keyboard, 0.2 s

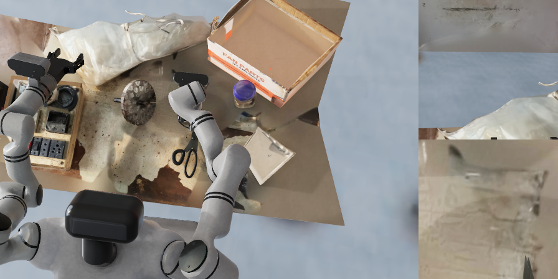R -71 1441 328, -1 100 0, 100 1 -9, 21. L -429 1255 489, 19 61 77, 97 0 -24, 64. Camera 1462, -2 98 19, 100 2 0

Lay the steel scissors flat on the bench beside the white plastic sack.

R> f6 x21
